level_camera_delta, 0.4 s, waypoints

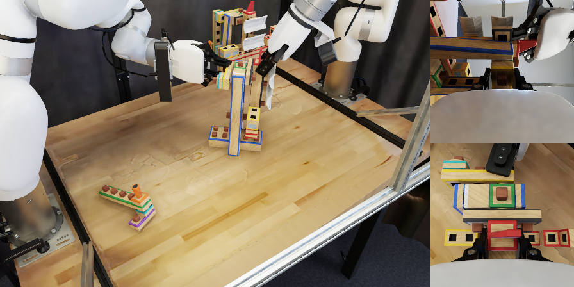R 128 444 854, -50 86 7, 16 1 99, 31. L 30 460 866, 91 1 -42, 1 -100 0, 31. Camera 700, 0 64 77, 100 0 0

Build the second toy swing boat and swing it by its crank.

R501501500500500500469 L507501497500500500469
